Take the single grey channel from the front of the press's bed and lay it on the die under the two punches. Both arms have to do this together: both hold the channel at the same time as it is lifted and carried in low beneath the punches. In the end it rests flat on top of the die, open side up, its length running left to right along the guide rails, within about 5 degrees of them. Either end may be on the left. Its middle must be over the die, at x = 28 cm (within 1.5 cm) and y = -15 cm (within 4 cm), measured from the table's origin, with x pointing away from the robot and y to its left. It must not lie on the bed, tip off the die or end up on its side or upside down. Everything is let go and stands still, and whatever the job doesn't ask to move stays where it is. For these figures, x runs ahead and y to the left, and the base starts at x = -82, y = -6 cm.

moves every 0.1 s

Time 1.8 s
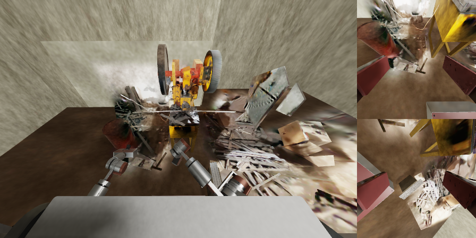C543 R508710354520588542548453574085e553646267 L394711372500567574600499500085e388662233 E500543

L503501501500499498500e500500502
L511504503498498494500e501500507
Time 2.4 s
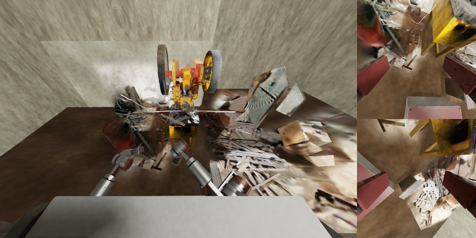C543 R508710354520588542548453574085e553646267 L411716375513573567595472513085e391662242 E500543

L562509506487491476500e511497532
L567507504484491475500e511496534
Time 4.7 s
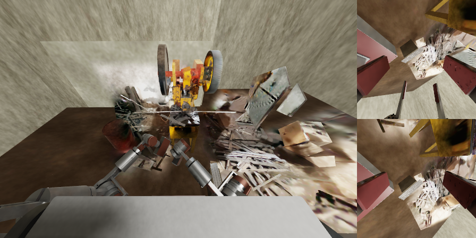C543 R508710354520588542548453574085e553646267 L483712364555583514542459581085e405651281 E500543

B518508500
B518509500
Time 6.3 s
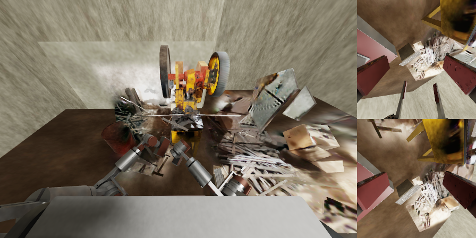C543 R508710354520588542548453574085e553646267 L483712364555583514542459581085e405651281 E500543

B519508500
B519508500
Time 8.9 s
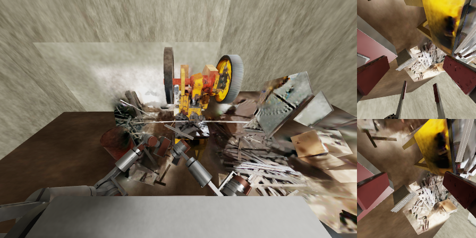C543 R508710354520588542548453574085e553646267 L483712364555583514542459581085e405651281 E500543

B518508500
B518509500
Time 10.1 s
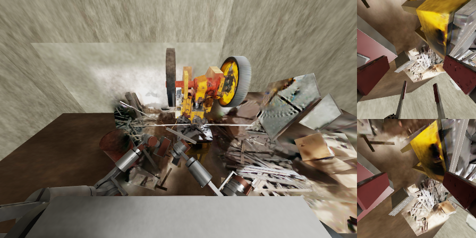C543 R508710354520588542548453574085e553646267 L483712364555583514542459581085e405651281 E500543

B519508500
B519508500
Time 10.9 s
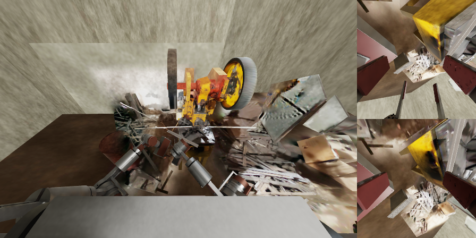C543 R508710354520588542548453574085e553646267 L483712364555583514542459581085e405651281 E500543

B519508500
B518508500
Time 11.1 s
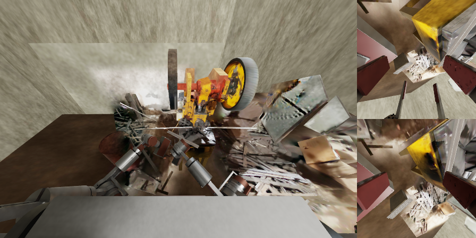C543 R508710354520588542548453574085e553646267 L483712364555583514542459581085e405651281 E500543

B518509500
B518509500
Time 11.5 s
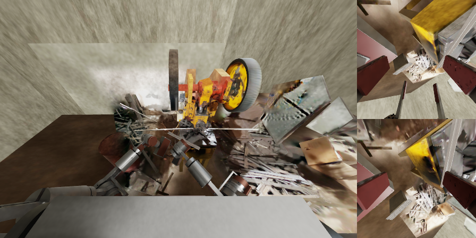C543 R508710354520588542548453574085e553646267 L483712364555583514542459581085e405651281 E500543

B519508500
B518508500
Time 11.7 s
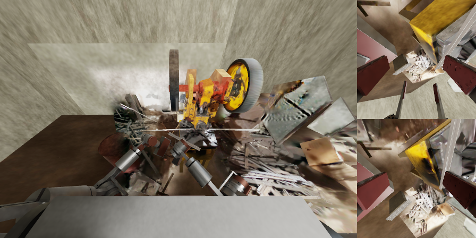C543 R508710354520588542548453574085e553646267 L483712364555583514542459581085e405651281 E500543

B518508500
B518508500
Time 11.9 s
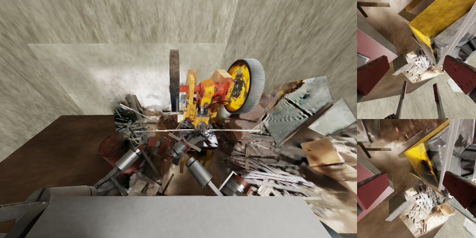C543 R508710354520588542548453574085e553646267 L483712364555583514542459581085e405651281 E500543

B518508500
B519509500
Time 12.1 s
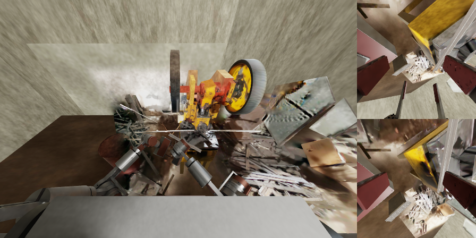C543 R508710354520588542548453574085e553646267 L483712364555583514542459581085e405651281 E500543

B519509500
B519509500
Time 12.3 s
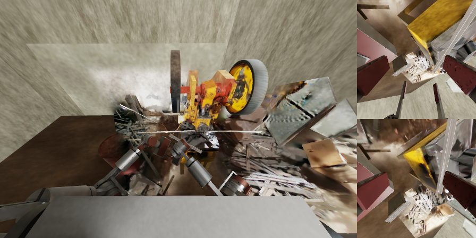C543 R508710354520588542548453574085e553646267 L483712364555583514542459581085e405651281 E500543

B518508500
B518508500
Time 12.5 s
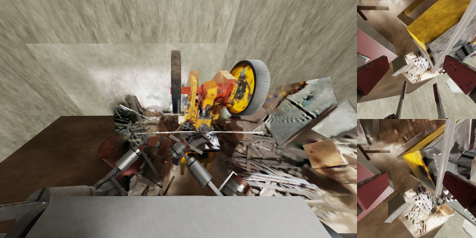C543 R508710354520588542548453574085e553646267 L483712364555583514542459581085e405651281 E500543

B518508500
B518508500
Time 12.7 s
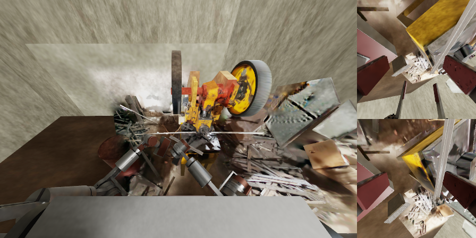C543 R508710354520588542548453574085e553646267 L483712364555583514542459581085e405651281 E500543

B518509500
B518509500
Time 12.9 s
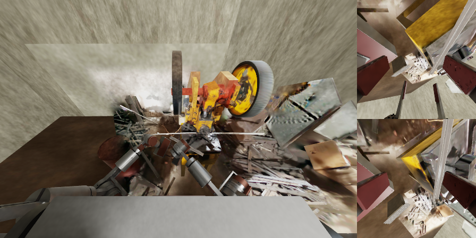C543 R508710354520588542548453574085e553646267 L483712364555583514542459581085e405651281 E500543

B519509500
B519508500
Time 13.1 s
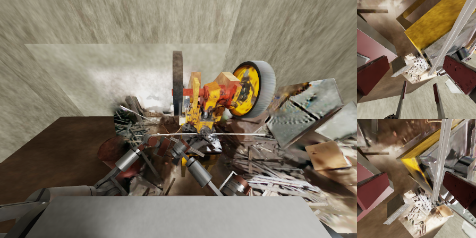C543 R508710354520588542548453574085e553646267 L483712364555583514542459581085e405651281 E500543

B519508500
B518508500
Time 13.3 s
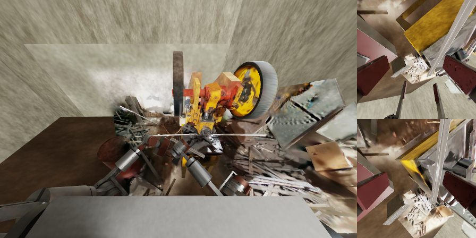C543 R508710354520588542548453574085e553646267 L483712364555583514542459581085e405651281 E500543

B518508500
B518508500
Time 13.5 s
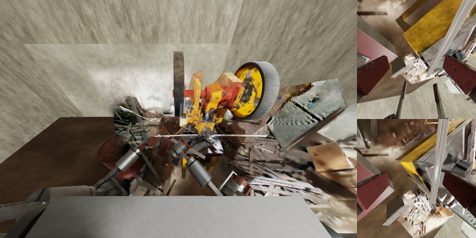C543 R508710354520588542548453574085e553646267 L483712364555583514542459581085e405651281 E500543

B518508500
B519509500
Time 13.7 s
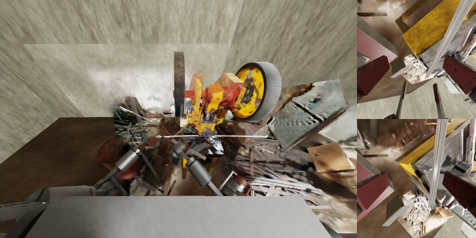C543 R508710354520588542548453574085e553646267 L483712364555583514542459581085e405651281 E500543

B519509500
B519509500
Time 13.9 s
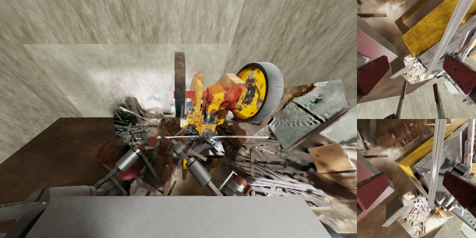C543 R508710354520588542548453574085e553646267 L483712364555583514542459581085e405651281 E500543

B518508500
B518508500
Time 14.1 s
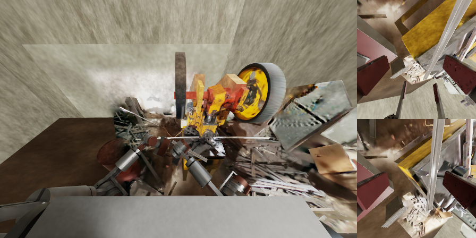C543 R508710354520588542548453574085e553646267 L483712364555583514542459581085e405651281 E500543

B518508500
B518508500
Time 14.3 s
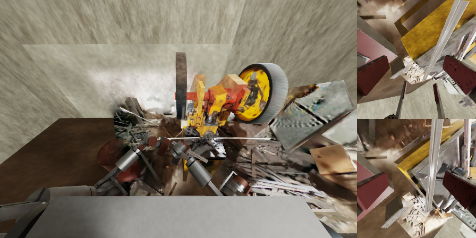C543 R508710354520588542548453574085e553646267 L483712364555583514542459581085e405651281 E500543

B518509500
B518509500
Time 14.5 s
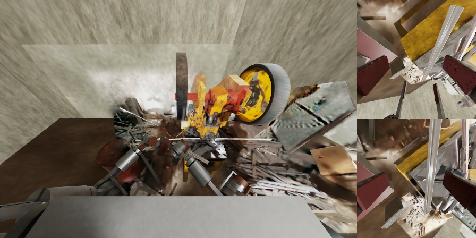C543 R508710354520588542548453574085e553646267 L483712364555583514542459581085e405651281 E500543

B519509500
B519508500
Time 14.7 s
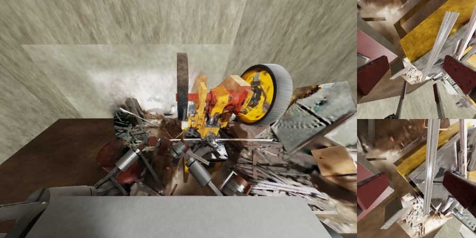C543 R508710354520588542548453574085e553646267 L483712364555583514542459581085e405651281 E500543

B519508500
B519508500
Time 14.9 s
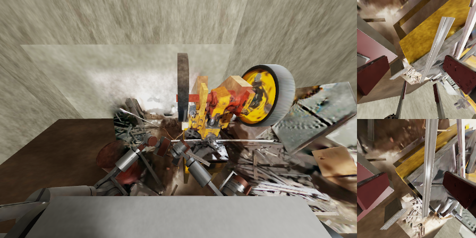C543 R508710354520588542548453574085e553646267 L483712364555583514542459581085e405651281 E500543

B518508500
B518508500
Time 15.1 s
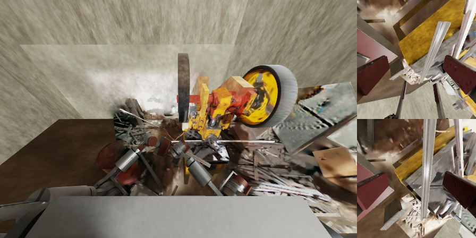C543 R508710354520588542548453574085e553646267 L483712364555583514542459581085e405651281 E500543

B518508500
B518509500
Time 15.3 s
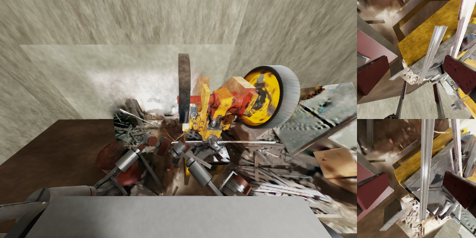C543 R508710354520588542548453574085e553646267 L483712364555583514542459581085e405651281 E500543

B518509500
B518509500
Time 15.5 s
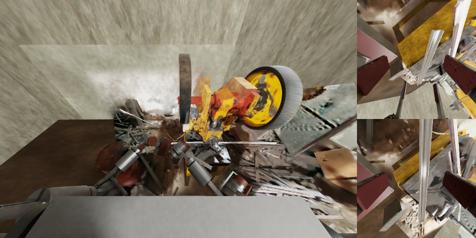C543 R508710354520588542548453574085e553646267 L483712364555583514542459581085e405651281 E500543

B519508500
B519508500
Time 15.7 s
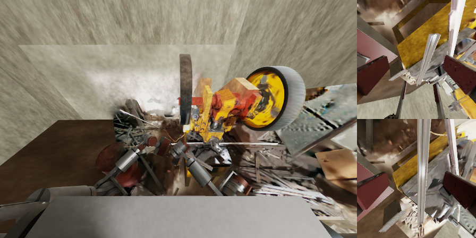C543 R508710354520588542548453574085e553646267 L483712364555583514542459581085e405651281 E500543

B519508500
B518508500
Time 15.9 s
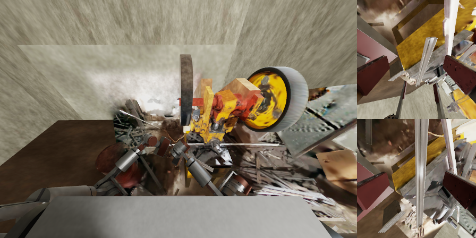C543 R508710354520588542548453574085e553646267 L483712364555583514542459581085e405651281 E500543

B518509500
B513507500
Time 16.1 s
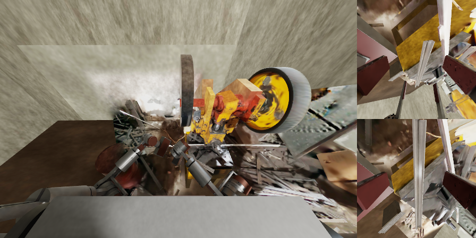C543 R508710354520588542548453574085e553646267 L483712364555583514542459581085e405651281 E500543

B509505500
B505503500
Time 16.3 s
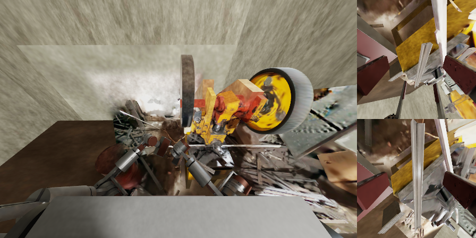C543 R508710354520588542548453574085e553646267 L483712364555583514542459581085e405651281 E500543

hold
hold
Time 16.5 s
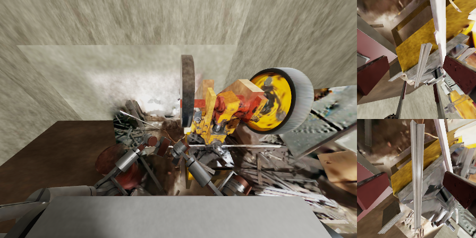C543 R508710354520588542548453574085e553646267 L483712364555583514542459581085e405651281 E500543

hold
hold
R502505503500500500487
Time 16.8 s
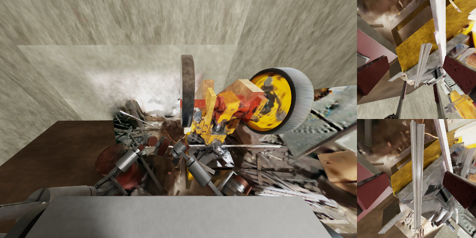C543 R508711354521588542548453574081e553646267 L483712364555583514542459581085e405651281 E500543

R503511505500500500487
R503509505500500500494
